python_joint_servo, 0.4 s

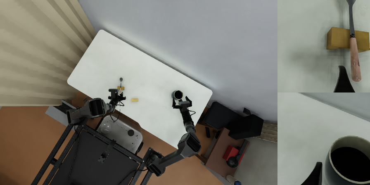R joints -17 145 -69 -62 -50 17, 496 -287 97, 70 51 -51, 59 -81 0, 100. L joints -44 132 -36 -57 -39 -20, 286 161 50, 58 10 -81, 45 -87 21, 38. Camera 277 -26 1189, 8 5 -100, 50 -87 0
right.servo_j([-0.301, 2.535, -1.200, -1.090, -0.875, 0.299])
right.gripper.move(0.100)
left.servo_j([-0.771, 2.297, -0.632, -0.995, -0.675, -0.346])
left.gripper.move(0.038)

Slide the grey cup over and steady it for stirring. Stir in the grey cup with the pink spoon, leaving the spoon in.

right.servo_j([-0.260, 2.598, -1.276, -1.070, -0.844, 0.321])
left.servo_j([-0.741, 2.334, -0.656, -0.946, -0.685, -0.382])
